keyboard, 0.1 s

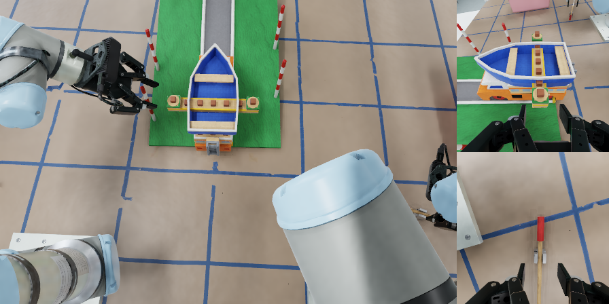R 514 830 201, 0 100 0, 34 0 94, 50. L -167 688 435, 71 70 8, -3 14 -99, 53. Camera 900, 1 92 39, 100 -1 0

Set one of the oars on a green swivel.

L> f1
